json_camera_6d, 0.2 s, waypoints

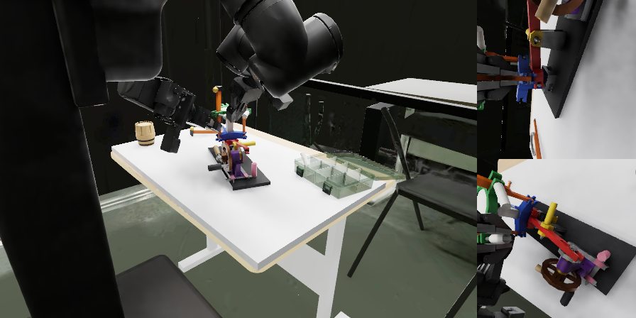R -15 -129 894, -38 65 66, -68 28 -67, 14. L -72 -103 962, 56 24 79, -75 -25 61, 8. Camera 402, 0 -92 -40
{"right": {"position": [-0.015, -0.129, 0.894], "rotation": [0.623, 0.707, -0.334, -0.683, 0.283, -0.674], "gripper": 0.014}, "left": {"position": [-0.072, -0.103, 0.962], "rotation": [-0.345, 0.938, -0.040, -0.752, -0.250, 0.610], "gripper": 0.008}}

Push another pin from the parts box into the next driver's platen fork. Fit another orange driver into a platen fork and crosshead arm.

{"right": {"position": [-0.017, -0.129, 0.896], "rotation": [0.623, 0.709, -0.330, -0.684, 0.288, -0.670], "gripper": 0.000}, "left": {"position": [-0.072, -0.103, 0.961], "rotation": [-0.339, 0.940, -0.040, -0.752, -0.246, 0.611], "gripper": 0.000}}
